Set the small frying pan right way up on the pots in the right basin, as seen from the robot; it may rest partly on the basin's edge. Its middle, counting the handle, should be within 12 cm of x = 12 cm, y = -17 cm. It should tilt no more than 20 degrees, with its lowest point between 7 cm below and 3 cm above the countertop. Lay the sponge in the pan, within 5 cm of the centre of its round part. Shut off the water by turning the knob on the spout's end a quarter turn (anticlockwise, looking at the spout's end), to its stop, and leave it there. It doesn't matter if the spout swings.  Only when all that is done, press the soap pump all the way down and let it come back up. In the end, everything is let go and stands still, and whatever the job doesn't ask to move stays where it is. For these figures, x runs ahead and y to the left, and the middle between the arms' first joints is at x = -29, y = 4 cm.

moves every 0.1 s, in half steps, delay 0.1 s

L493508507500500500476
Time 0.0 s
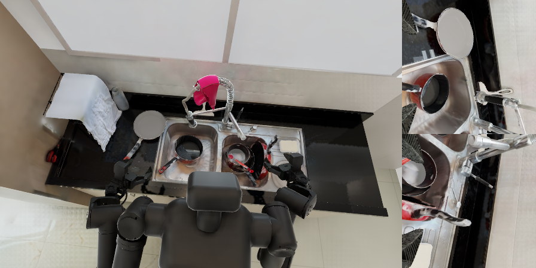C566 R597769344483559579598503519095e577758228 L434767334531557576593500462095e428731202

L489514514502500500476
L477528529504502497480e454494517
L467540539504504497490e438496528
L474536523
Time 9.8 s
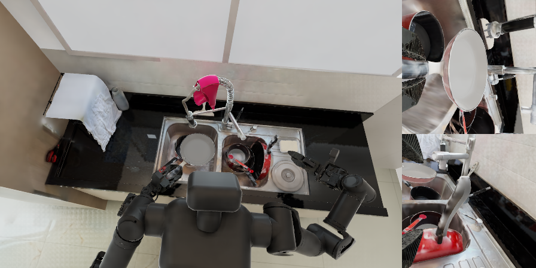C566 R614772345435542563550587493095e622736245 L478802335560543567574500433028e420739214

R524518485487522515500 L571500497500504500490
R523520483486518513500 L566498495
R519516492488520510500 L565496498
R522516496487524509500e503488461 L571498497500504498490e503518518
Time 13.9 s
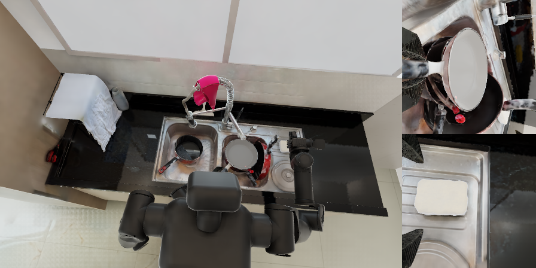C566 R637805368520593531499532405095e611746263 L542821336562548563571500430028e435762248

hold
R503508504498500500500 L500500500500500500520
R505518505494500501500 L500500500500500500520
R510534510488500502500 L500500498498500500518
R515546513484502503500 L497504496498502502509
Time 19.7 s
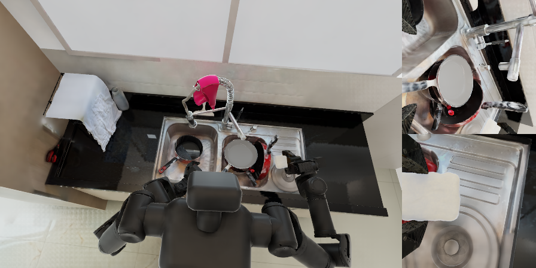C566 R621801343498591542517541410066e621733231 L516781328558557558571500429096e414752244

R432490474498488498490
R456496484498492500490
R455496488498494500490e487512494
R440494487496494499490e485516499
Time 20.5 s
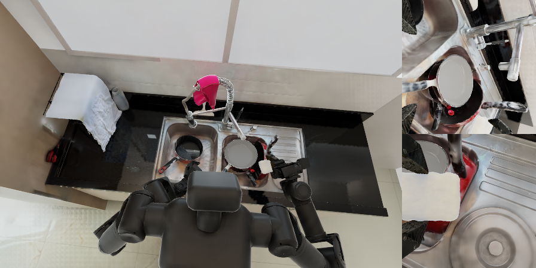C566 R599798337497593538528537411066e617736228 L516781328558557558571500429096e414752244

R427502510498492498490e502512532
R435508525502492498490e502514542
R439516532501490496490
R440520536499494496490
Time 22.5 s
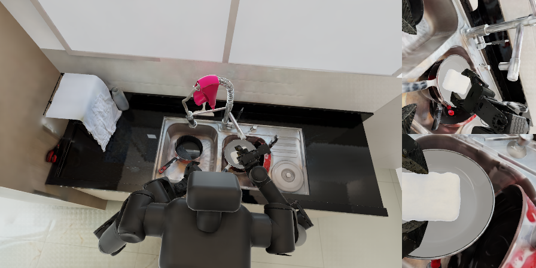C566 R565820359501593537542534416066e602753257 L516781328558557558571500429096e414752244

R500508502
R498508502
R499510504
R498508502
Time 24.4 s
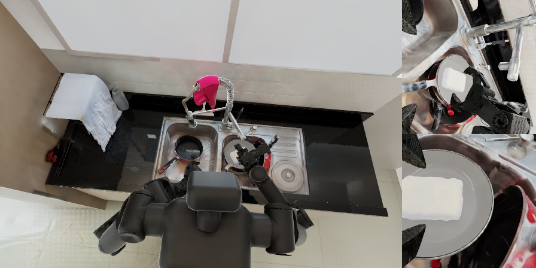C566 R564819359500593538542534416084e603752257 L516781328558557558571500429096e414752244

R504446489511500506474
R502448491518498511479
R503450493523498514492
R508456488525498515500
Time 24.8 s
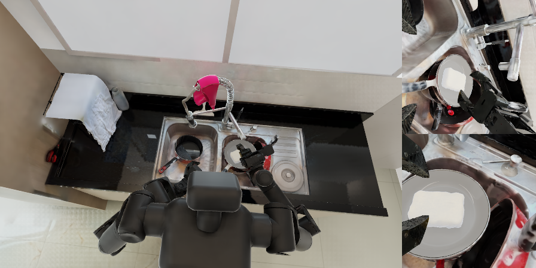C566 R564806358493586550540549422059e608749248 L516781328558557558571500429096e414752244

R506458489530496517500
R510462486528496517500
R507462484528496517500
R508460488528498517500
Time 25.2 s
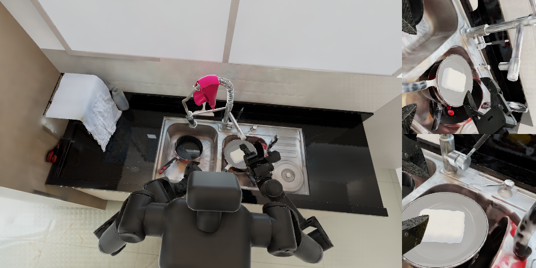C566 R564795359480569569533571438059e614742236 L516781328558557558571500429096e414752244

R506464487526498517500
R506462489528496517500
R506462489527496515500
R506462489527498515500
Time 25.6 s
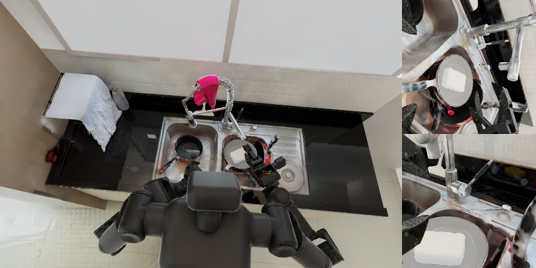C566 R564787358471552580525585454059e616737227 L516781328558557558571500429096e414752244

R504462491528498517500
R506464491528498517500
R507462493528498517500
R507464495528496519500
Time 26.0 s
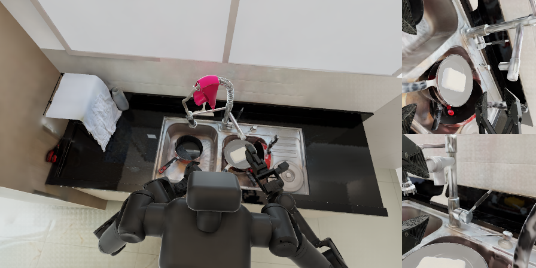C566 R564775357462525589513597479059e616734221 L516781328558557558571500429096e414752244

R507462497528496519500e481510487
R508468498525498514500e480514490
R508470498523500512500
R504478499514500510500
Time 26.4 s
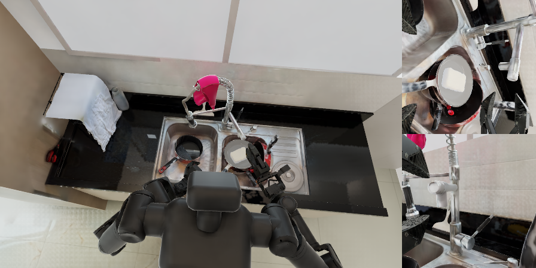C566 R564767356458502591501600499059e613735219 L516781328558557558571500429096e414752244

R502488500509500506500
R500494500
hold
hold
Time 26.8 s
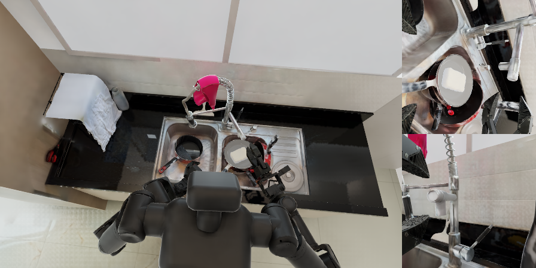C566 R565766356459497591499600503059e612736219 L516781328558557558571500429096e414752244

hold
R495498507
R493498516
R488498525
R487496529
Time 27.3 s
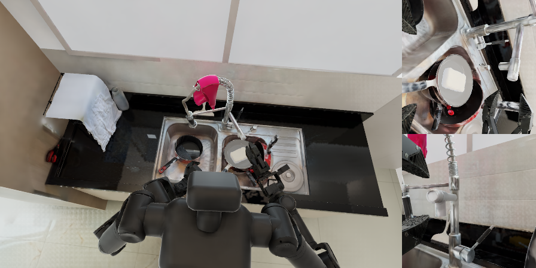C566 R563766358458497591499600502059e612737221 L516781328558557558571500429096e414752244

R487494527
R493496518
R495498515
R497500515
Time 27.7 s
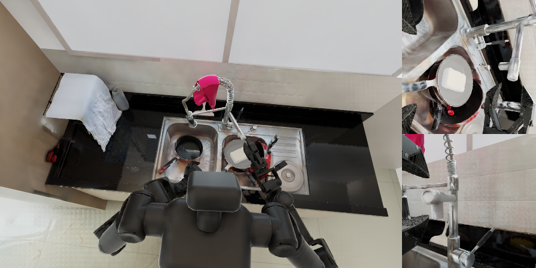C566 R561765362458497591499600503059e611740224 L516781328558557558571500429096e414752244

R496498513
R496498511
R496500511
R498500509
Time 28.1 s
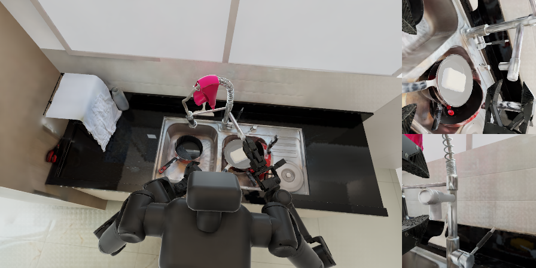C566 R560765364458497591499600503059e610742226 L516781328558557558571500429096e414752244

R498500509
R498500509
R499500506500500498460
R500500502500500498460
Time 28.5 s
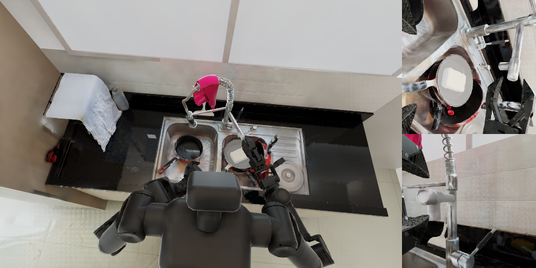C566 R559765366458497591499600503055e610743227 L516781328558557558571500429096e414752244

R502500502498500500460
R502500500498500500467
R502502500500500500474
R502502502500500500473
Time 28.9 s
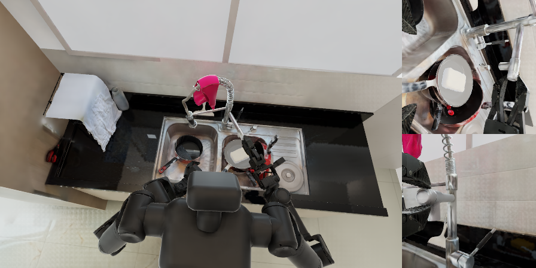C566 R559765366458497591499600502027e610743227 L516781328558557558571500429096e414752244

R502500502500500500473
R502500500511502473490
R502502500523502449490
R500500500533502428490
R500500500540502413490e491506496
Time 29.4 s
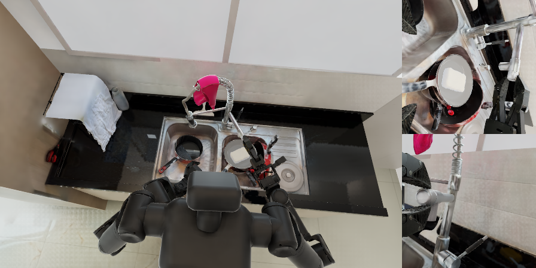C566 R560765366458497591526596514027e610743227 L516781328558557558571500429096e414752244

R500500500542502409490e487508494
R500500500543504408490
R500500500543504408490
R500500500542502411490
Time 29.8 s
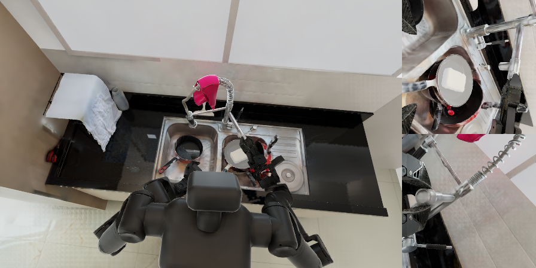C566 R560765366458498591579548538027e609743227 L516781328558557558571500429096e414752244

R500500500534502424490
R500500500529502437490e498502502
R500500500520500455490e496504499
R502500500513500471490
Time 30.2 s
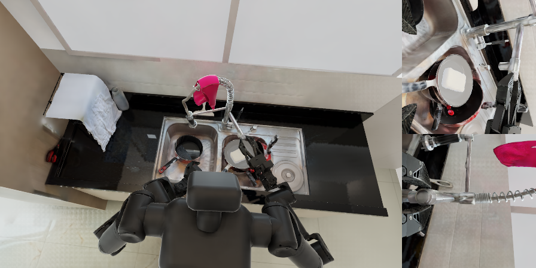C566 R559765366458498591591491541027e610743228 L516781328558557558571500429096e414752244

R500500500508500486490
hold
hold
hold
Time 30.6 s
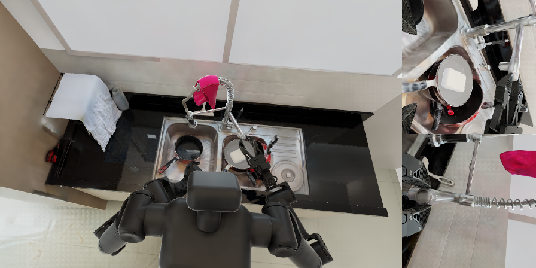C566 R560765366459498591590482540027e610743228 L516781328558557558571500429096e414752244

hold
R500500498500500498523
R500500498500500498523
R498500500500500500520
R500500500500500500509
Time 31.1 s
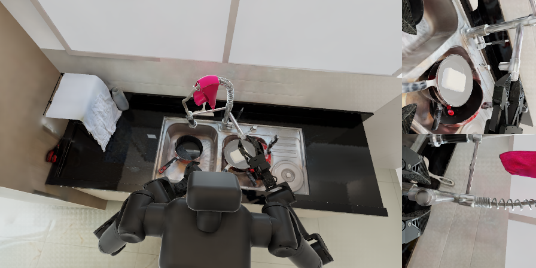C566 R560765366459498591590481540043e610743228 L516781328558557558571500429096e414752244

R502500491
R507500484
R519504470
R527510460498502498500
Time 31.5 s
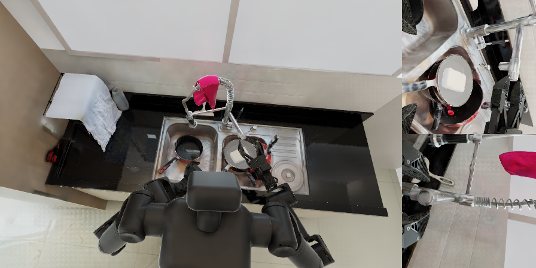C566 R561765364459497591590481540048e610742226 L516781328558557558571500429096e414752244

R540524462490508500460
R549530466484512501460
R547538489476514501460
R543544510471518499478
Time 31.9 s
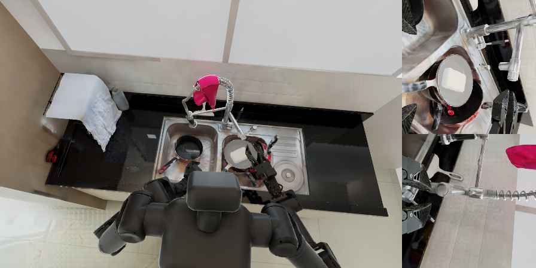C566 R569770358465505593592484536014e612737221 L516781328558557558571500429096e414752244

R530532531472518501492e502502508
R522528541470518504500e498516523
R518516550474520503500
R516516552474518503500
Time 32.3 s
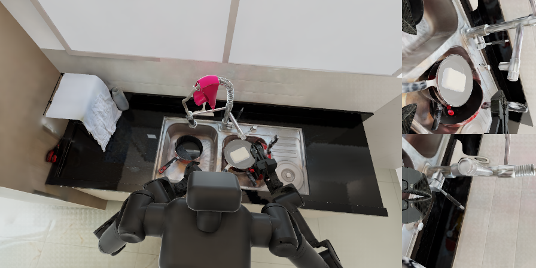C566 R576780363478528594597492525000e614737223 L516781328558557558571500429096e414752244

R512516553472516503500
R513516555474518503500
R511512557476518503500
R511516557472518503500
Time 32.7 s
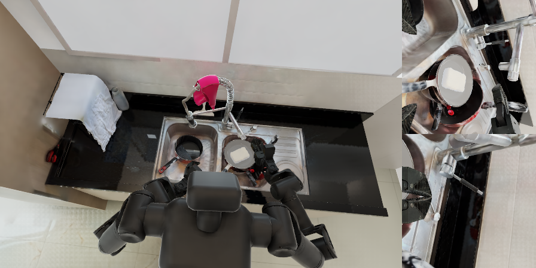C566 R581788373492551586599498511000e612744238 L516781328558557558571500429096e414752244

R513514559472518503500
R514512562474518505500e452538611
R512516561474518505500e443532615
R510514561474520505500
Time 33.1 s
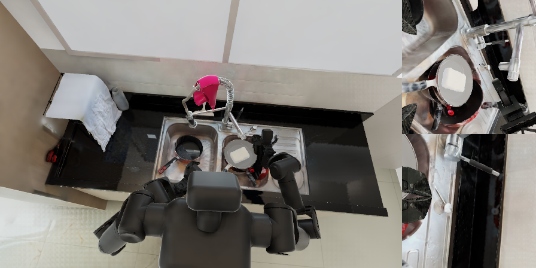C566 R585795382502569572600500497000e605750258 L516781328558557558571500429096e414752244

R504498544487512505500
R502496540489510504500
R510514531482512501500
R501510536485510505500
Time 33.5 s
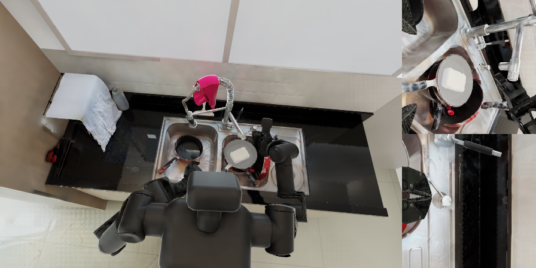C566 R588798388507577563599500488000e598752272 L516781328558557558571500429096e414752244

R499500527493506503500
R502500520492506502500e502482534
R503508516490506502500e507480535
R507506517492504500500
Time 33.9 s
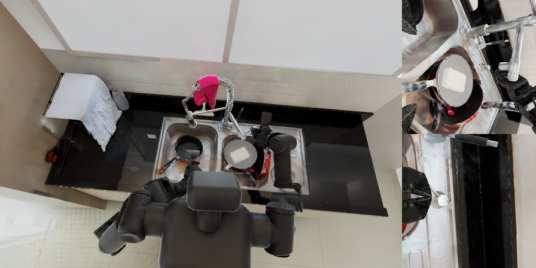C566 R588800393509582556598501482000e595749282 L516781328558557558571500429096e414752244

R503504514494504499500
R496504511494502501500
R495504507e509484517
R500502508496502501500e513482516
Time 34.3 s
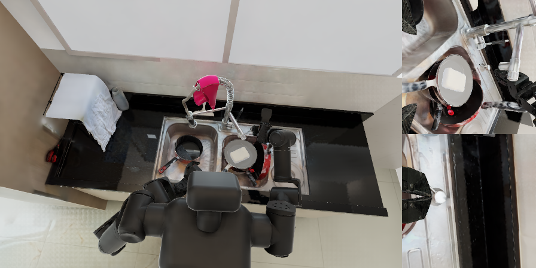C566 R589801395509585552598501480000e594746288 L516781328558557558571500429096e414752244

R507506507494504499500
R504502509494502499500
R497500507
R494498503
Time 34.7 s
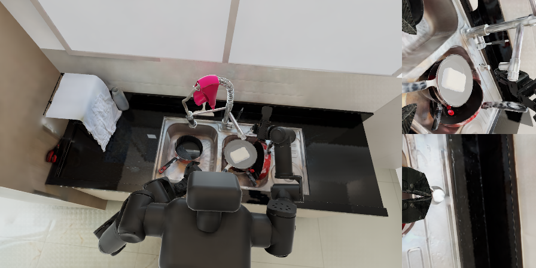C566 R590802396511587549597500478000e595744290 L516781328558557558571500429096e414752244

R496500499
R496500499
R496500499
R496500499
R496500501
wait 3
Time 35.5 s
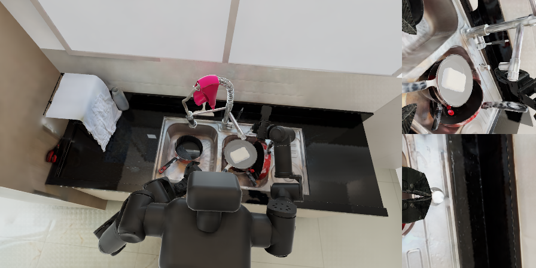C566 R590802397511587549598500478000e595744291 L516781328558557558571500429096e414752244

hold
R501506504
R502514510
R508526519
R510532522
R511522514
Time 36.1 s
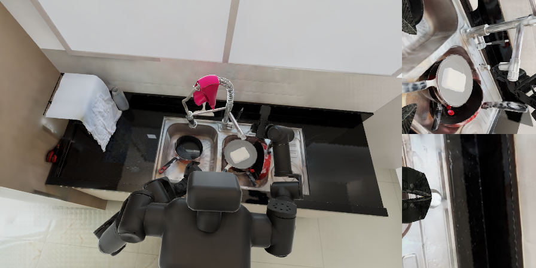C566 R589806399510587549598500478000e595743292 L516781328558557558571500429096e414752244

R510520510
R510522510
R507522507
R507510505
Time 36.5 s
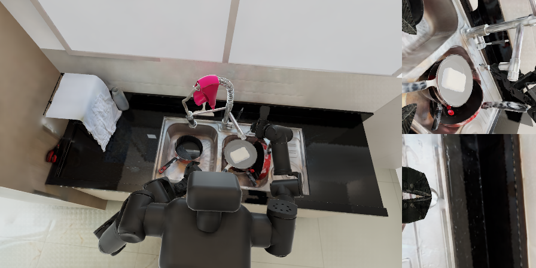C566 R590811402511587549598500478000e594742294 L516781328558557558571500429096e414752244

R504512501
R504516497
R503520493
R503522493
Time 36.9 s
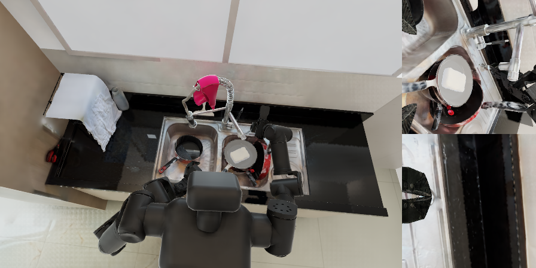C566 R591811403511586550598500478000e594741295 L516781328558557558571500429096e414752244

R502522491
R502522491
R502522491
R502518489
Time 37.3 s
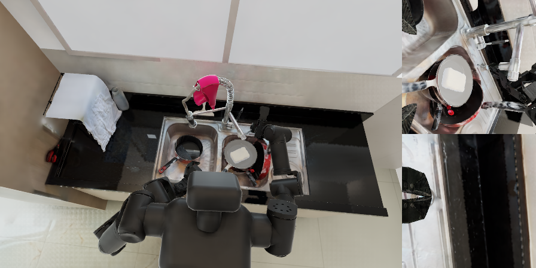C566 R591813404511586550598500478000e594741295 L516781328558557558571500429096e414752244

R502518487
R502518487
R502518487
R502518487
R502516487
R501516485
R501518485
R501518485
R501510485
R502504487
R501486485
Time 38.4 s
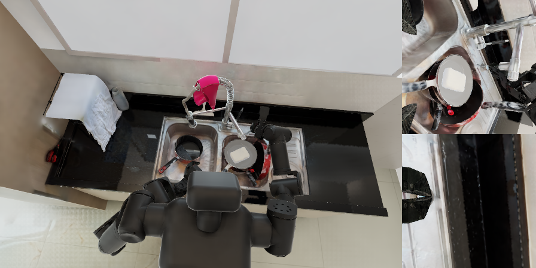C566 R591813403511586550598500478000e594742294 L516781328558557558571500429096e414752244

R501470485
R501452482502502500540
R500436478506502501540
R496428470508500500540
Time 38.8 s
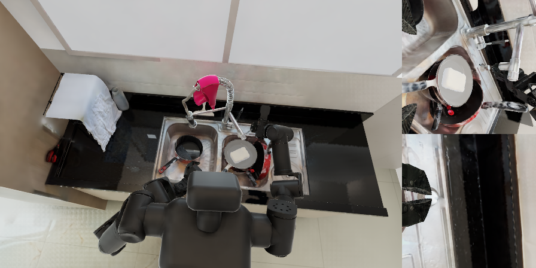C566 R590805400512586549598500478016e595743293 L516781328558557558571500429096e414752244

R499428464510500498536
R499448472508502498524
R498470480504502499514
R498488490502500502505e516498489
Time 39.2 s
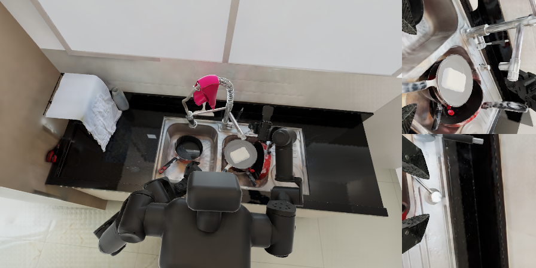C566 R589793394513583554598499478058e595746287 L516781328558557558571500429096e414752244

R500496498e519494492
R510502498
R504502499
hold
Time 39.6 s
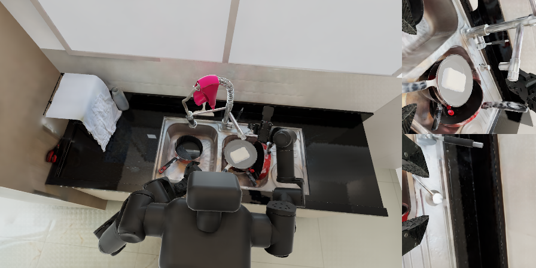C566 R589791394512583555598500478060e597746286 L516781328558557558571500429096e414752244

R504500499
hold
hold
hold
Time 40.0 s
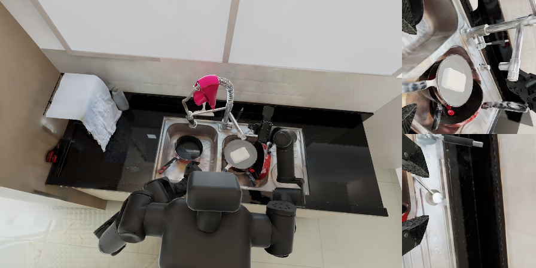C566 R589791394512583555598500478060e597746286 L516781328558557558571500429096e414752244

hold
hold
hold
hold
